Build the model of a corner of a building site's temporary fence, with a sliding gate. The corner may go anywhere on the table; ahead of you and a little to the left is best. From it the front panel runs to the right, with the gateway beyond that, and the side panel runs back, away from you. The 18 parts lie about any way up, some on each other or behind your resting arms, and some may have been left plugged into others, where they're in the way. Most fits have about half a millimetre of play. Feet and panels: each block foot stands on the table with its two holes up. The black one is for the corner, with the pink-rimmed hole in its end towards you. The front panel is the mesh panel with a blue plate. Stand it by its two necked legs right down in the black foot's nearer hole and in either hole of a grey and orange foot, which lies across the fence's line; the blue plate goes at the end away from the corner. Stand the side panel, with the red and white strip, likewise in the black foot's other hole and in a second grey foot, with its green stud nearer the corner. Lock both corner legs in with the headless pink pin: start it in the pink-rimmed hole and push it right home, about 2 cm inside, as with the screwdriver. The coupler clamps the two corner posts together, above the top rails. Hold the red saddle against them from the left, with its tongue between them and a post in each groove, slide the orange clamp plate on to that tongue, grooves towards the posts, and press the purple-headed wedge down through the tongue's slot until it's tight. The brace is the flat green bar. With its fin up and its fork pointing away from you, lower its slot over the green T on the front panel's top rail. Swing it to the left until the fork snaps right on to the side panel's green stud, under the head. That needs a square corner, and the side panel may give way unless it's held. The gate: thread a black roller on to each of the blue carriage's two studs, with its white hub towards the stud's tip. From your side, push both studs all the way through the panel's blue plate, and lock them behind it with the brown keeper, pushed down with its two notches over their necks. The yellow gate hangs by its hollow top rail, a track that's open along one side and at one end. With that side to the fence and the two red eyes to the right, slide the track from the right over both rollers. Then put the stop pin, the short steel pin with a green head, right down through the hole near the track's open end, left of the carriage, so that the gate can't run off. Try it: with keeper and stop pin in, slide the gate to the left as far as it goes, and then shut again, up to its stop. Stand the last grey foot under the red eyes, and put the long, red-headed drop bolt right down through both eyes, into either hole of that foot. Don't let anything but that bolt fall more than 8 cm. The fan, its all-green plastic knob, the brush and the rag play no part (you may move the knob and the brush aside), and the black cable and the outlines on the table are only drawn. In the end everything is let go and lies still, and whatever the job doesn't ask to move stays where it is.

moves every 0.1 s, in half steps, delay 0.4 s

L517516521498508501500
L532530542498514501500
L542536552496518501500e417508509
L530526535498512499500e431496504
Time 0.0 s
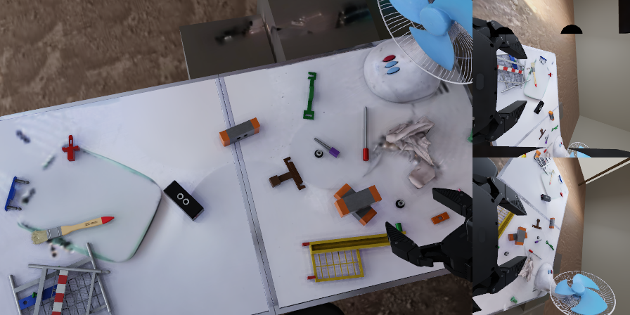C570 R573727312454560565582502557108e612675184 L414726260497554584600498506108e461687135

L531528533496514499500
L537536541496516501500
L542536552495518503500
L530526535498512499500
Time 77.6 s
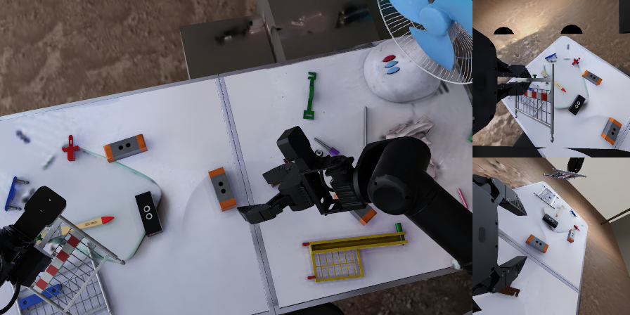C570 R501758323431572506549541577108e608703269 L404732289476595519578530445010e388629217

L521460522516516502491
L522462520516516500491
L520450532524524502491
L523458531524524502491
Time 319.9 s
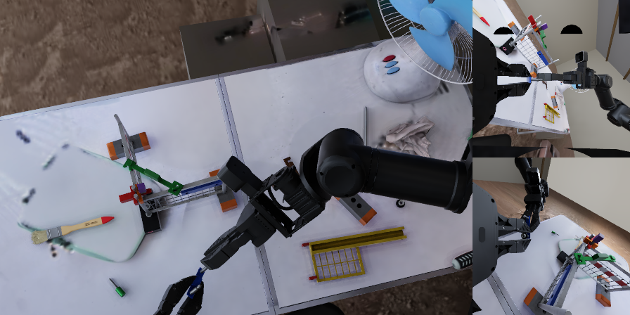C570 R482754288437567461525565572019e599684297 L477757279553524582574534442014e446708155

R502506492 L504496499
R502506492 L504496501
R502506492 L504496501
R502506492 L504496501
R502504494 L504496501
R502504494 L504496501
R502504494 L504496501
R502504494 L504496501
R502504494 L504496501
R502504494 L501496502
R502504494 L501496502
R502504494 L502496501
R502504492 L502496501
R504504493 L502496501
R506504493 L502496501
R506504493 L502496501
R506506493 L501496502
R508506494
R506506493
R504508493
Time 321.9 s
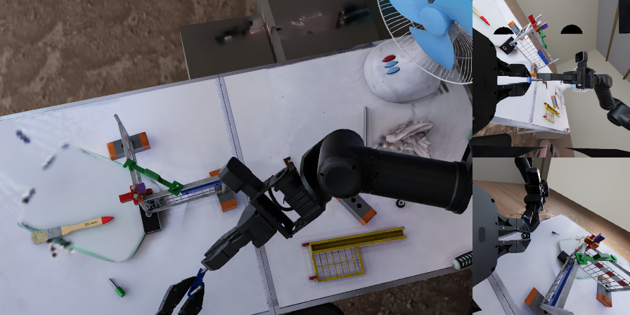C570 R482754287437567461525565572019e599684297 L478758279553524581574534442014e446708155

R502508494 L498498501
R500508494
R500508492
R502508492
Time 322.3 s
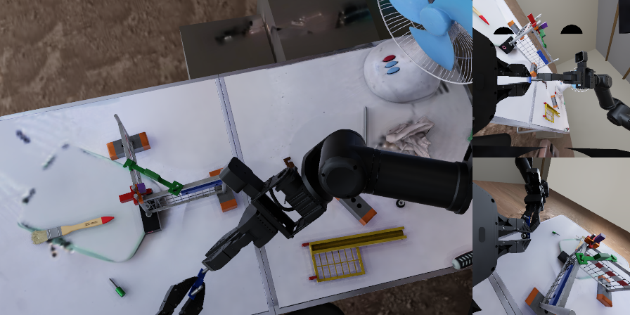C570 R483754287437567461525565572019e599684297 L478758279553524581574534442014e446708155

R502506492
R502506492
R502506492
R502506492
R502506492
R502506492
R502506492
R502506492
R502506492
R502506492
R502506492
R503504495
R505502497
R506500500
R506498502
R506500502
R506502502
R504504501
R504504501
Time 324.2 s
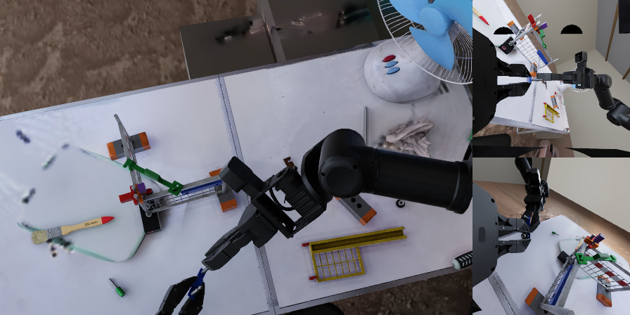C570 R483753287437567461525565571019e599684297 L478757279553524581574534442014e446708155

R504504501
R504504501 L499510498
R504504501 L499510498
R502502501 L497508497
L497508497
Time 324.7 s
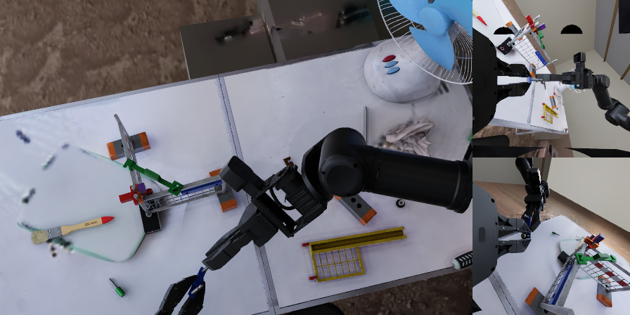C570 R483753287437567460525566571019e599684297 L478756279553523582574535442014e446708155

R502502501 L496508499
L496508499
L497508497
L497508497
L497508497
L497508497
R501504498 L497508497
R497508497 L497508497
R495508497 L498506499
R493508496
R493508494
R495506495
R497502497
hold
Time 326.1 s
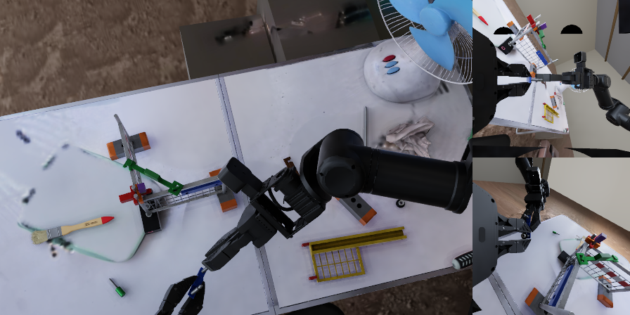C570 R482754287438568461525565572019e599684297 L478757279553523582574534442014e446708155

hold
hold
R497502497498500501509
R497504497
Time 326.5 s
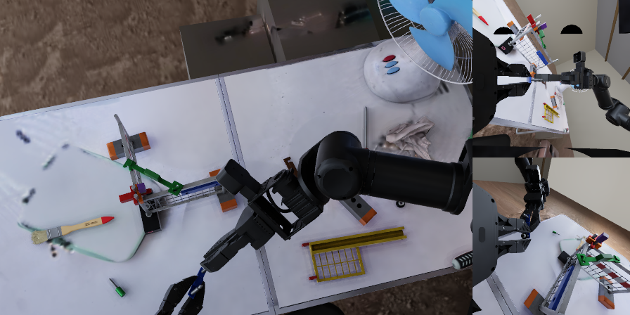C570 R482755287438568461525565572019e598685297 L478757279553524582574534442014e446708155

R495506497
R495506497
R493506494
R493506494
R493506494
R493506494
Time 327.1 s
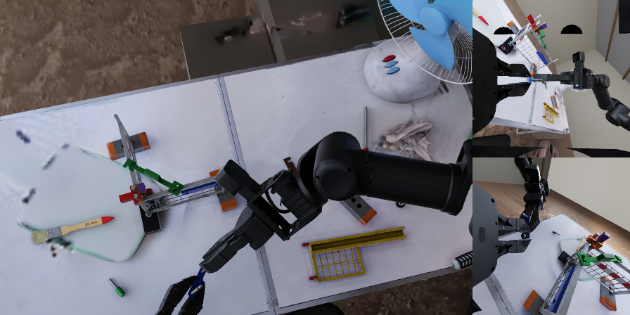C570 R481756286438567460525566571020e597686297 L478757279553524581574534442014e446708155

R491508494
R493506494
R497504497
hold
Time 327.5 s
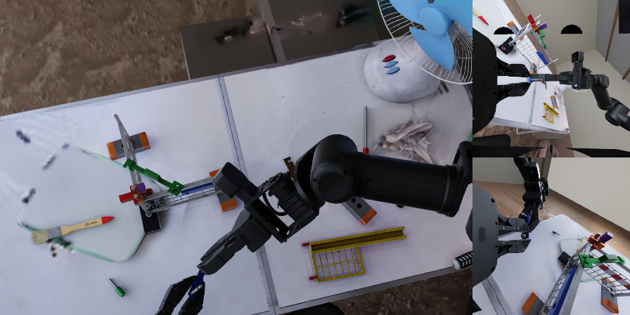C570 R480757286438567460525566571020e597687297 L478757279553524581574534442014e446708155

R499500498500500500514
R499500498500500500508
R499498498500500500505
R499498498
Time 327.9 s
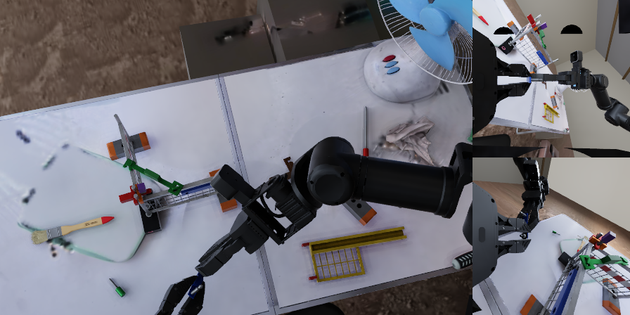C570 R479758285438567460525566571020e596687297 L478757279553524581574534442014e446708155

R499498496
R499498496
R499498496
R499498498
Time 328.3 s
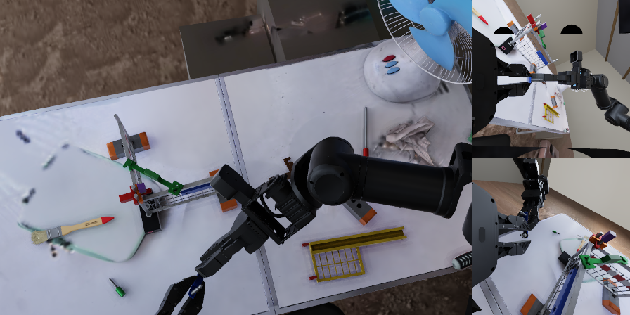C570 R479759285438568461526565571028e596687297 L478757279553524581574534442014e446708155

R499498498
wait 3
R511486505 L470494496505498503490
R523472514 L440488492511494507490
R531466525 L424492490510492509490
R537472531504502499513 L427492487510492509490
R548484529505500495512 L424490488510492509490
R552490528506500493510 L426492489508492508490
R558496530507502489500 L426492489510492511490
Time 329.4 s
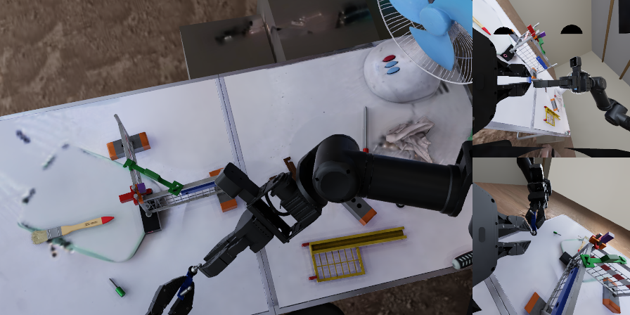C570 R482756286438567460525566571028e598685297 L471754279551521584574540445014e443707155

R567504528507502487500 L428490489510492509490
R568508531509500488500e533484486 L426492489508492508490
R544504522506500491500e520494489 L452496495505494505490
R543504518506502491500 L450494495507494506490
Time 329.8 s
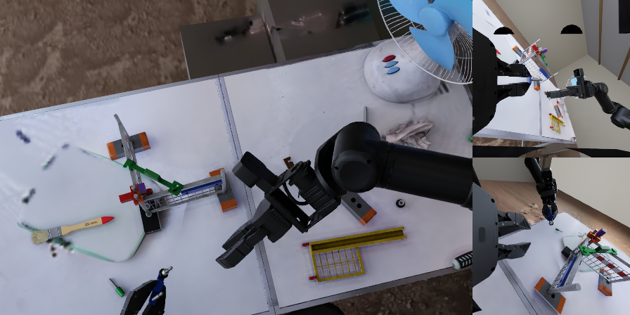C570 R492753290441571462528563573039e604680296 L457751277546516587574548453014e439705154

R557508519507502489500 L440490492511494507490
R573512528510502486500 L423490492510492509490
R545506518506500491500 L452494495505494505490
R545506518506500491500 L478500498
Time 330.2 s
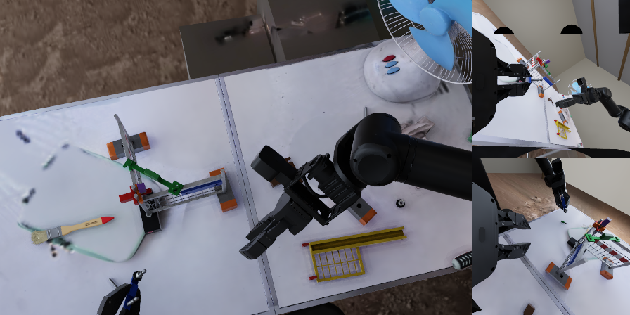C570 R503755295446577466533557575040e610677295 L446749275541513590573555459014e436704155

R556506523507500489500 L496502501
R572510532510502486500 L496502501
R544504522506500491500 L496500501
R544504520506500491500
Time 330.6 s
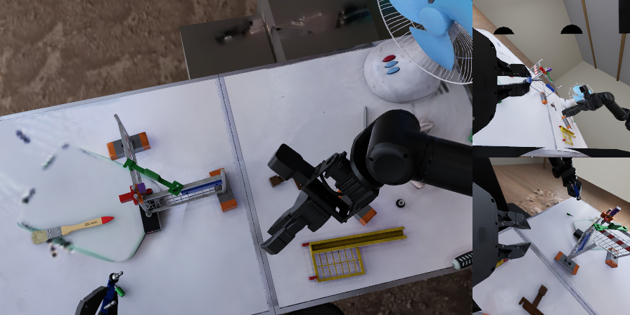C570 R514757298452582470538551578040e615674293 L436747274538510592572560464014e433704156

R558506524507500489500
R573510528508502486500e524488481
R545506518506502491500e514496487
R543506516506500491500
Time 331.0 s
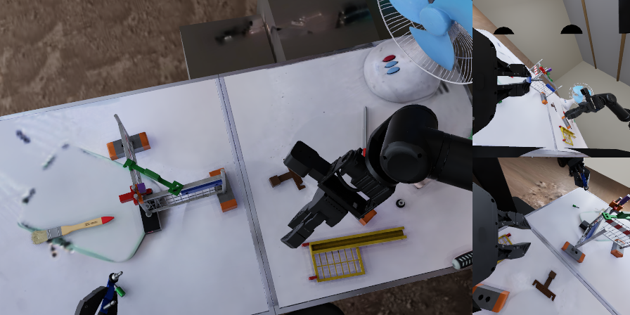C570 R525759302458587474541544580040e619670291 L436747274538510592572560464014e433704156

R558510522507500489500
R571512527508502486500
R548508515504502491500
R546508512504500491500
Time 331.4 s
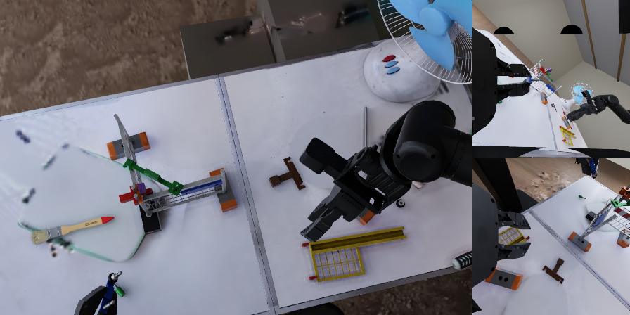C570 R536761306465591478545537581040e622668289 L436747274538510592572560464014e433704156

R559510518507500489500
R572512523508500486500
R548508513504500491500
R546508512504502491500
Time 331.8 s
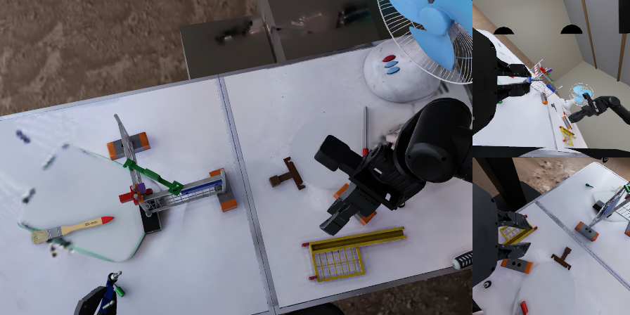C570 R546763311471594482548530583040e625665287 L435747274537510592572560464014e433704156

R561510518507502487500
R574512524508500486500
R546508512504500491500
R544508512504502491500
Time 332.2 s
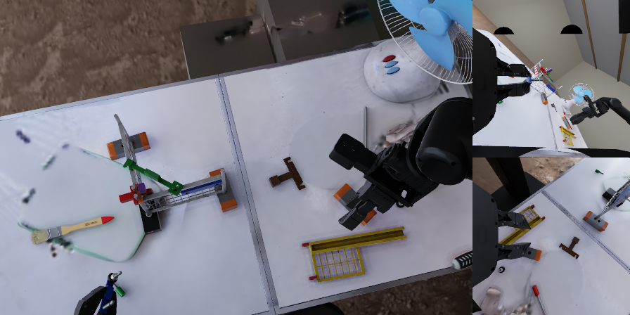C570 R557765314478597487549523584040e628662285 L435747274537510592572560464014e433704156

R559510518507502489500
R569512522507502487500
R550508513504500491500
R539506510502500492500
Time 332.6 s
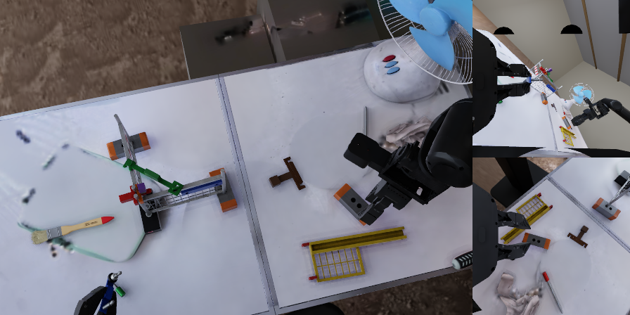C570 R568767318486599492551515585040e630659283 L435747274537510592572560464014e433704156

R538506512504502493500
R539506510504502493500
R533506509504500493500
R525504507
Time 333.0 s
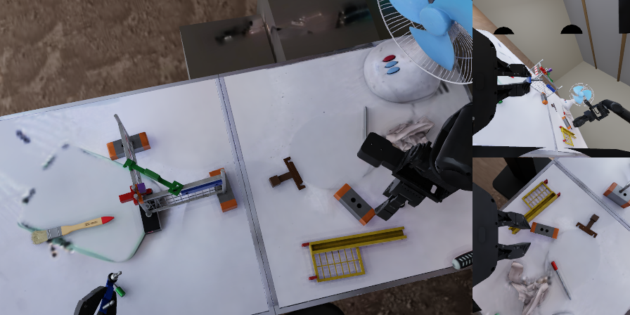C570 R579768322492600496552508585040e631657281 L435747274537510592572560464014e433704156

R521504506501502496500
R519504505
R515502504501502496500
R515502504
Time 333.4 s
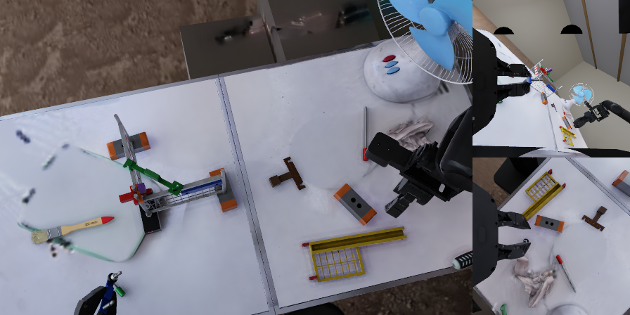C570 R585769324497600498552503585040e632657280 L435747274537510592572560464014e433704156

R515502504501500496500
R515502504
R512502503
R508500502
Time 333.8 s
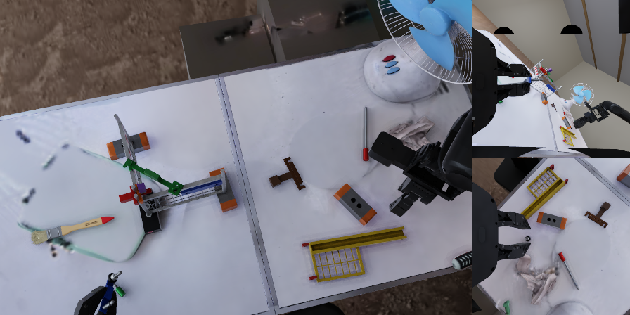C570 R587770325498600499553502585040e632656280 L435747274537510592572560464014e433704156

R506500502
R504500501
R504500501
R504500501
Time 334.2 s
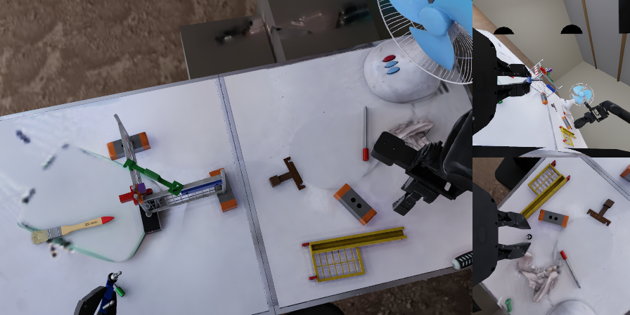C570 R589770325500600500553501585040e632656280 L435747274537510592572560464014e433704156

R504500501
R504500501
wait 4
R502516501
R502528501
R499532498
R498520499
R498516499
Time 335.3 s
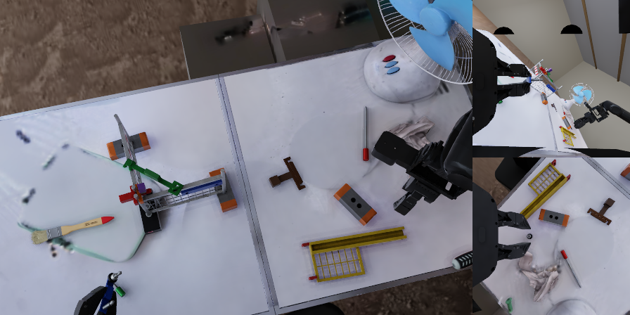C570 R590771326500600500553500585040e632656280 L435747274537510592572560464014e433704156

R498516499
R497516497
R496512499
R496510501
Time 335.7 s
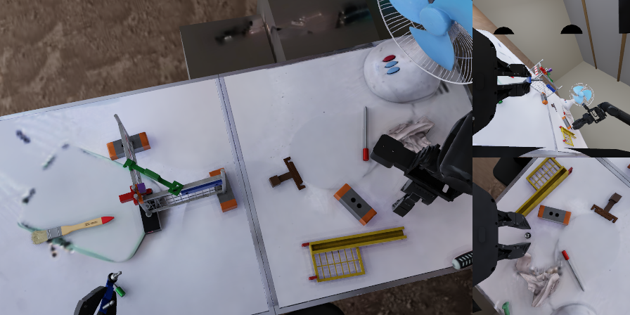C570 R590775326500600500553500585040e632659280 L435747274537510592572560464014e433704156

R496512499
R496512499
R498510499
R498504499502500501460
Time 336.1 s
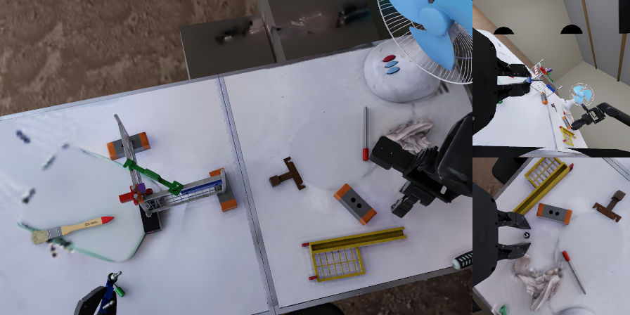C570 R590778326500600500553500585040e631660281 L435747274537510592572560464014e433704156

R496502499502500501460
R497500497500500500470
R495502495498500501482
R493502494498498501482
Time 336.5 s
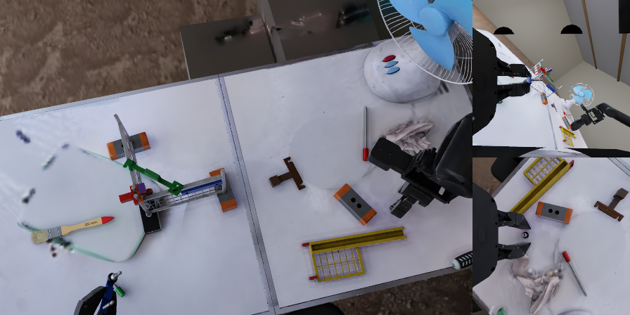C570 R590780326500600500553500585035e631661281 L435747274537510592572560464014e433704156

R493502494498498501482
R495502495
R495502497
R493502496
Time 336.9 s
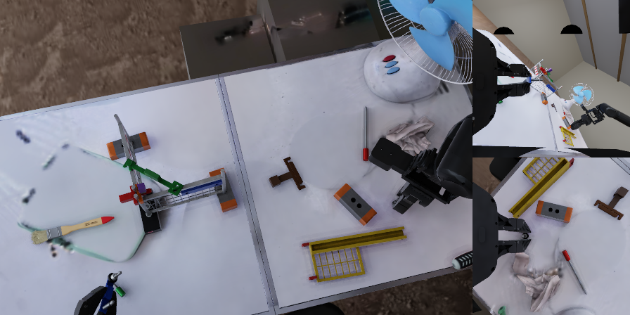C570 R591780326500600501553499585019e631661281 L435747274537510592572560464014e433704156

R493502494
R495502495
R495502497
R495502495
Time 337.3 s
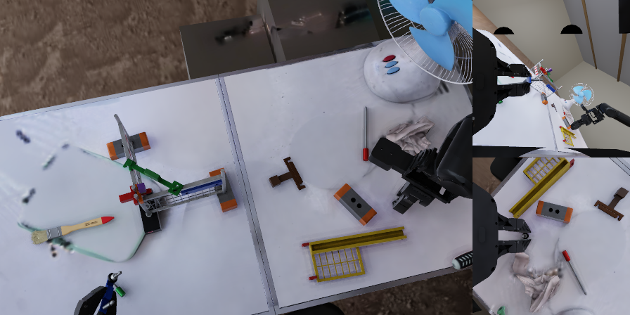C570 R591780326500600500553499585019e631660281 L435747274537510592572560464014e433704156

R495502495
R495502495
R495502495
R495502495
R495502495
R495502497
R495486497 L527502513496504499490
R493472496 L552502528493506496490
R498460506 L571498535493508494490
R500468515 L552496524495506495490
R479468509502498507490 L549494525495506495490
R458464503499496512490 L557498534493506496490
R447458507498494516490 L572496540493508494490
